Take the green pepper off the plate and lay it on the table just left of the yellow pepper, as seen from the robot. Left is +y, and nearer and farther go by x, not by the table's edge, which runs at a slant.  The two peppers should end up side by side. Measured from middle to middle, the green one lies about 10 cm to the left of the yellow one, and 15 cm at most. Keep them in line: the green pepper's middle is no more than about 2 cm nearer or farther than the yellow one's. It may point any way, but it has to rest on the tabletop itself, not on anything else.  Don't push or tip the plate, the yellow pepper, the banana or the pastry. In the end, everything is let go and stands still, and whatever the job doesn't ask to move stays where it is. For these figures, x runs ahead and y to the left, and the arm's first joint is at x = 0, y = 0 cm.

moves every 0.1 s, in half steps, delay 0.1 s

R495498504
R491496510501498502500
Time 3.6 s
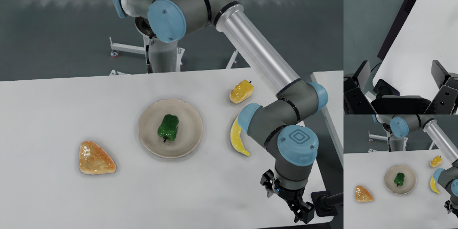C563 R582696278520593471553464423088

R468484533502492504500
R449468554505484507500
R417458587506476510500
R391452613510470513500
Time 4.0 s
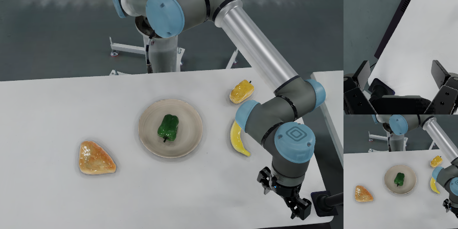C563 R579696282519594472556466424088

R372452634511464515500
R360454648511462517500
R353460657511460517500
R350466660511458517500
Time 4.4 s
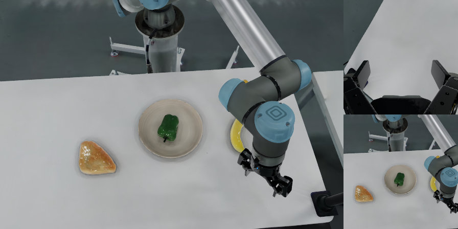C563 R565690296517596479568473432088

R347472664513458516500
R346478664514458518500
R346484664514458518500
R346490664514458518500
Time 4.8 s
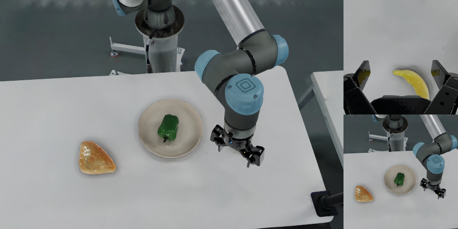C563 R544687318512599488582484445088

R349496661512458519500
R350500658512460519500
R361504645511462517500
R372508634511466515500
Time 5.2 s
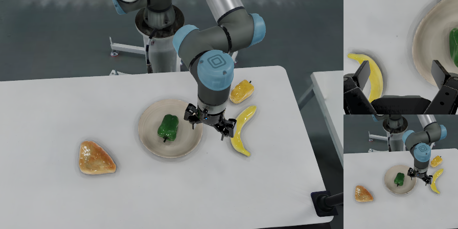C563 R528687335506600494590492458088

R396510609509472511500
R416510589508478510500
R441508562505484507500
R461506542504490505500
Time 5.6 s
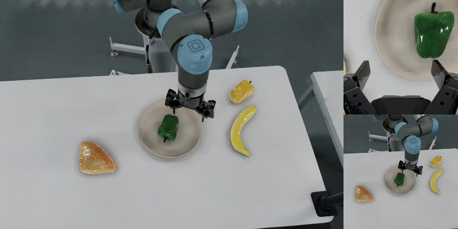C563 R515688349501600499595498469088

R476502525501494502500
R486500512
R492498508
R496498502
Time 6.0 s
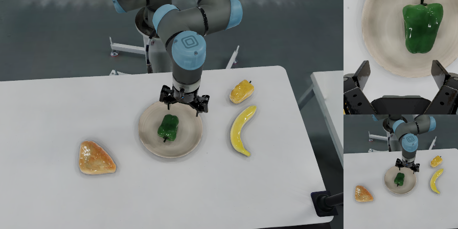C563 R511689353500600500596500472088

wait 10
R493500499
R485500495
R462510486
R441518477
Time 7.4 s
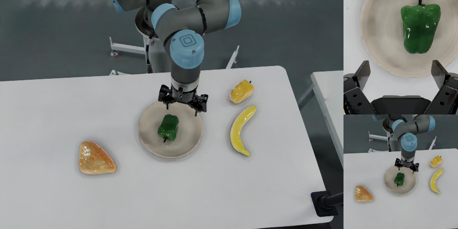C563 R510688353500600500596500473088

R437544470
R440570466
R455586471
R469598478
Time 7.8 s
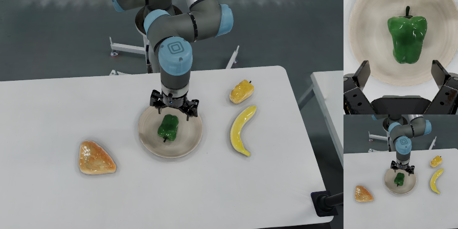C563 R503692350500600500596500473088

R481594486
R489588489
R495570493
R498556496
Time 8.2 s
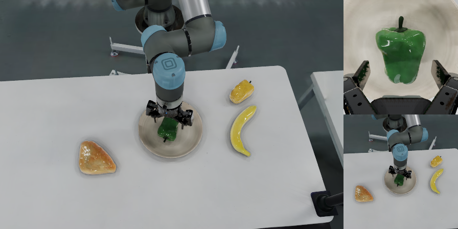C563 R500703347500600499596500473088

R499540498
R499528498
R500518500501500502460
R500512500501500502460
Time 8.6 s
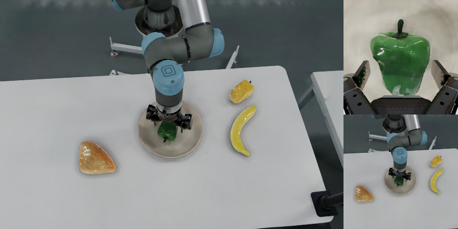C563 R500708347500600499596500473088

R500508500501500502460
R500506500
R503504501502500499460
R503504501502500499460
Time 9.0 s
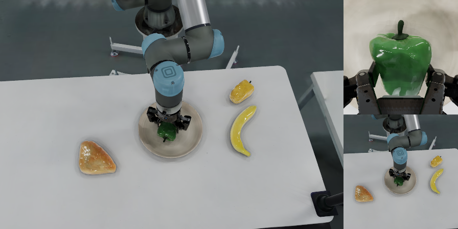C563 R500709347499600500596500472059

R503504501502500499460
R503504501502500499460
R503504501502500499460
hold
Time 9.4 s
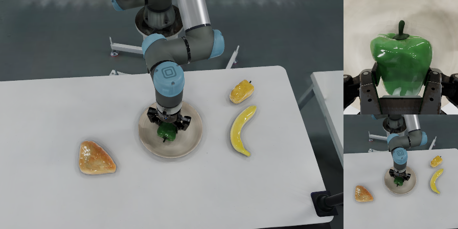C563 R500709347499600500596500472056

hold
hold
hold
R501498502
R501496502
R501496502
R501496502
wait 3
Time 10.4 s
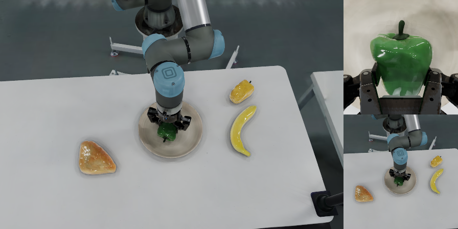C563 R500709347499600500596501472056

hold
R501490502
R503484501
R512454504
R522426506
R560400518497498499490
R590384529497496499490
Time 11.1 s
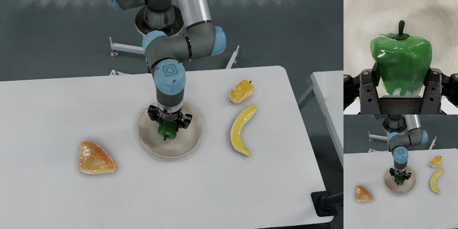C563 R501705348499600501596501472056

R626388542497490499490
R652398553499486498490
R673418560500482500490
R683436564500480500490
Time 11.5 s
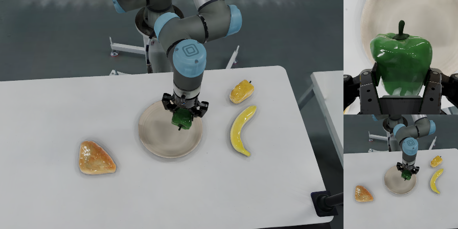C563 R514692352500600500597500476056

R691454567500478500490
R695468568499476498490
R696482570499476498490
R698492569499474498490
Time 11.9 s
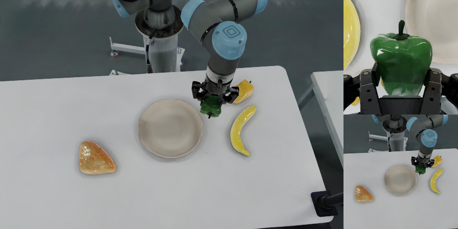C563 R540686361499600500599501486056

R698504569499474498490
R698514569500474500490
R694528569500476500490
R691536567500478500490
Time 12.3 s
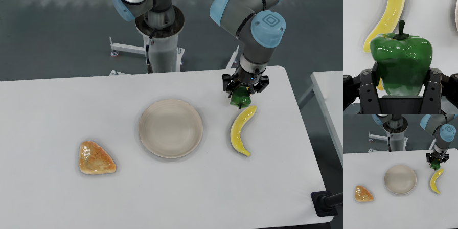C563 R561687368500600500600500495056

R673546560500480500490
R655552554500484500490
R624550543500488500490
R599548534499490498490
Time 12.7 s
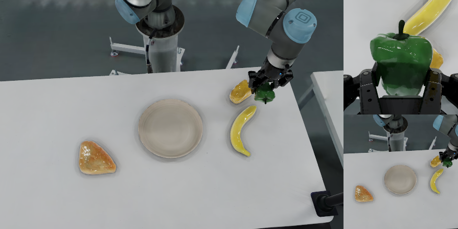C563 R582692375499600500600501504056

R568536523499494498490
R546524516
R527514508
R515508505
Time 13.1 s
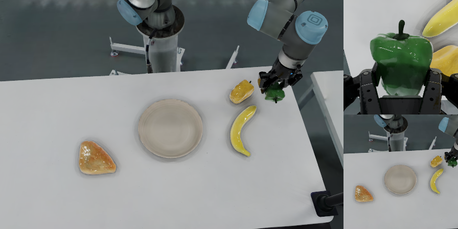C563 R591697379500600500600500507056

R508504503
R505500502
hold
hold
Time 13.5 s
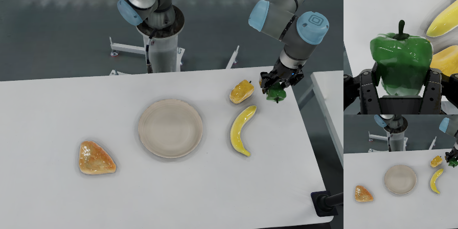C563 R592698379500600500600500507056

hold
R502506499
R500514500
R500534500
R497554499
R497562499
R497564499
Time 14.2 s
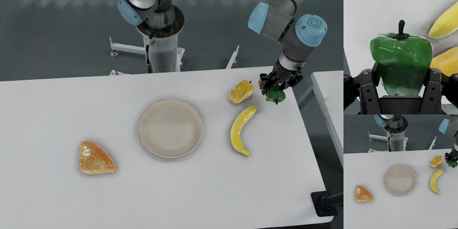C563 R592701379500600500600500507056

R497556499
R497546499
R497532499
R497522499
